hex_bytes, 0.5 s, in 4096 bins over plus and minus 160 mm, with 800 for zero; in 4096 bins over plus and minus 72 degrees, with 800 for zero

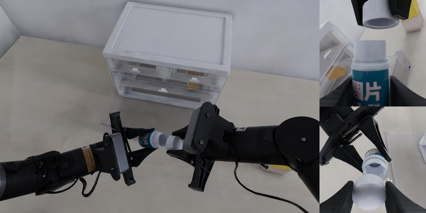R 34 403 157, -72 64 26, 31 -4 95, 34. L -23 451 188, 86 28 43, 20 58 -79, 36. Camera 634, 0 85 53, 100 0 0

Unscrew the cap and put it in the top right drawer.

8088027FC7FB7F4807FFF800800800800800806FFF
